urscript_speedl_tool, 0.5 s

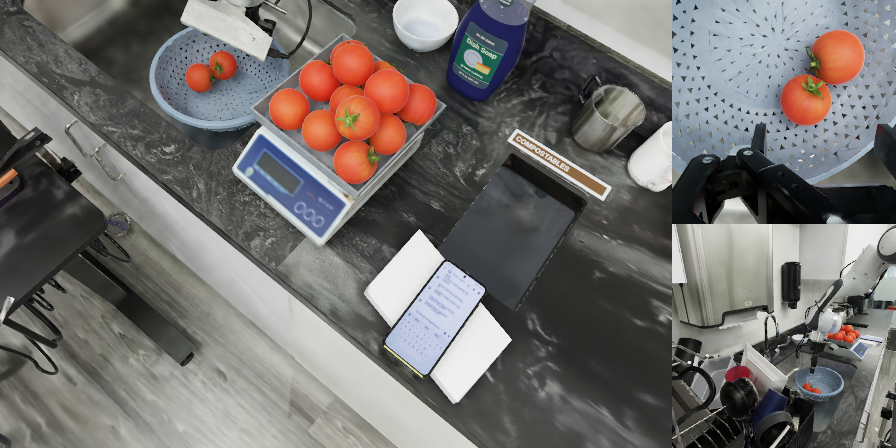R -161 690 684, -27 94 21, -92 -32 24, 79. Camera 672, 5 91 41, 100 -6 0

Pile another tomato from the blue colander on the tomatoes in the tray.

speedl(in_tool([-0.001, 0.000, 0.001, 0.00, 0.00, 0.00]), a=5)
rq_move(28)
